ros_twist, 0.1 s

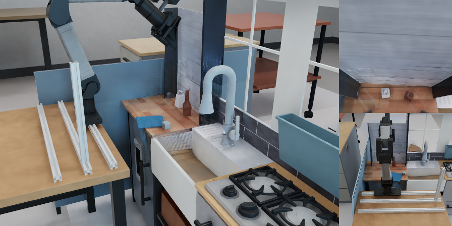R 337 0 276, 75 -1 -67, 0 -100 2, 74. Camera -195 -1178 534, 38 84 -38, 91 -41 0

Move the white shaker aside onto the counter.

twist: {linear: {x: 0.010, y: 0.021, z: -0.135}, angular: {x: 0.07, y: -0.06, z: 0.09}}
gripper: {position: 0.074}
